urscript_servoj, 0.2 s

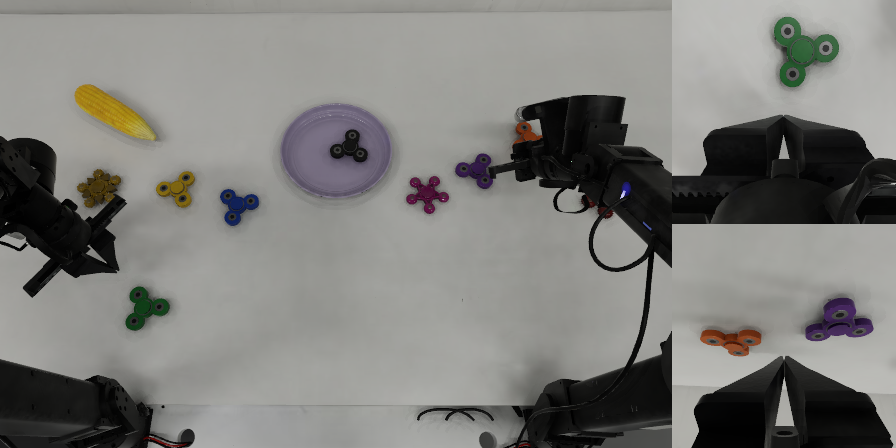R joints -3 93 58 -17 -9 -13, 415 -302 53, 60 14 -79, -22 98 0, 0. L joints 18 92 62 -71 8 -36, 221 343 48, -14 -19 -97, -82 57 0, 0. Camera 4 -6 700, 41 1 -91, 0 -100 -1
servoj([-0.0531, 1.6221, 1.0087, -0.2929, -0.1600, -0.2313]) # right
rq_move(255) # right
servoj([0.3149, 1.5984, 1.0883, -1.2470, 0.1469, -0.6293]) # left
rq_move(255) # left

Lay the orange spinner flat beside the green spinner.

servoj([-0.0642, 1.6606, 1.0550, -0.3094, -0.1682, -0.2424]) # right
rq_move(139) # right
